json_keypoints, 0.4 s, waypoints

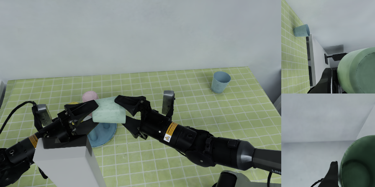R 195 -39 287, 59 81 -4, -4 -2 -100, 74. L 188 39 291, 58 -81 -3, -12 -12 98, 82. Camera -130 -55 727, 65 -7 -76, -10 -100 0
{"right": {"points": [124.4, -136.0, 291.7, 197.0, -38.1, 334.0, 193.2, -40.1, 239.7]}, "left": {"points": [118.7, 136.7, 295.1, 182.1, 32.6, 341.2, 194.4, 45.3, 241.3]}}

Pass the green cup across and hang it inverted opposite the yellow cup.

{"right": {"points": [124.4, -136.2, 291.8, 196.7, -38.5, 327.7, 193.4, -40.2, 246.2]}, "left": {"points": [121.3, 134.2, 298.0, 185.1, 30.5, 344.7, 198.0, 43.4, 244.2]}}
